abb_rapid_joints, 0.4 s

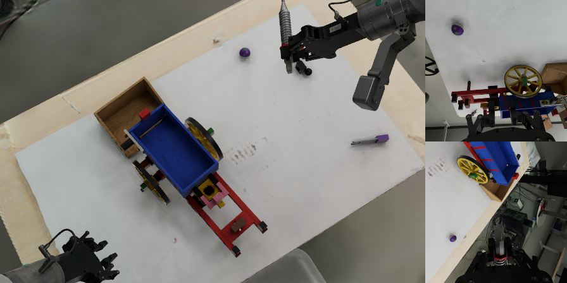R joints 114 78 -124 -93 -5 -45 28, 464 -262 296, 36 64 -68, 33 59 73, 16. L joints -110 69 129 -114 129 -26 42, 349 187 194, 9 -50 -86, 99 17 0, 21. Camera 189 64 1038, 27 -16 -95, -51 -86 0
T_ROB_R: MoveAbsJ [114.0,77.6,-123.8,-93.4,-5.0,-45.4,28.3], vmax, fine, tool0;
T_ROB_R: g_MoveTo 15.8;
T_ROB_L: MoveAbsJ [-110.3,69.2,129.1,-113.8,129.3,-25.8,42.0], vmax, fine, tool0;
T_ROB_L: g_MoveTo 20.7;

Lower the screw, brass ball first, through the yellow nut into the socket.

T_ROB_R: MoveAbsJ [109.1,78.7,-119.3,-94.8,27.1,-28.2,47.5], vmax, fine, tool0;
T_ROB_R: g_MoveTo 0.0;
T_ROB_L: g_MoveTo 20.0;
